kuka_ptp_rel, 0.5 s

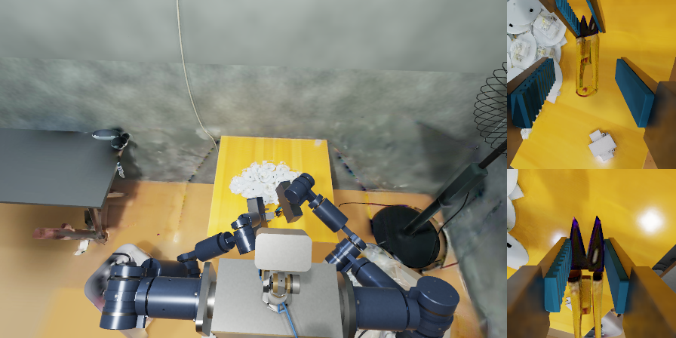R joints 150 -117 49 47 33 -93 -59, 447 -37 72, 2 27 -96, -93 -34 -12, 22. L joints -104 -109 162 -104 15 99 13, 408 15 128, 49 -32 -81, -87 -21 -45, 44. Camera -151 49 1312, 56 3 -83, 5 -100 0

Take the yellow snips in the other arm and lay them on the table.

R: PTP_REL {A1 0.32, A2 0.71, A3 -0.64, A4 0.01, A5 0.96, A6 0.27, A7 -0.22}
R: GRIP(11.9)
L: PTP_REL {A1 0.35, A2 0.49, A3 -0.84, A4 3.94, A5 0.00, A6 -4.72, A7 -0.21}
L: GRIP(44.2)
